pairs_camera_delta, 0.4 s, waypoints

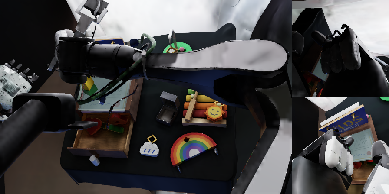R -100 -96 733, 62 11 77, 73 28 -63, 42, tips 12 101 76, 12 34 81, 17 73 10, 36 72 1, 51 71 -11. L -358 -23 838, 28 19 94, 50 -86 3, 16, tips 39 -92 72, 37 -48 74, 22 -73 14, 35 -72 0, 48 -70 -14. Camera 724, -22 -55 -80

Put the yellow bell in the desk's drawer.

R: position x=+97 y=+15 z=-5 rotation rx=+25.4 ry=+13.6 rz=-6.7 grip=+7 thumb thumb_x=+0 thumb_y=+0 thumb_z=+0 index index_x=+0 index_y=+0 index_z=+0 | L: position x=+0 y=+0 z=+0 rotation rx=+0.0 ry=+0.0 rz=-0.1 grip=+5 thumb thumb_x=+0 thumb_y=+1 thumb_z=+0 index index_x=+0 index_y=+0 index_z=+0
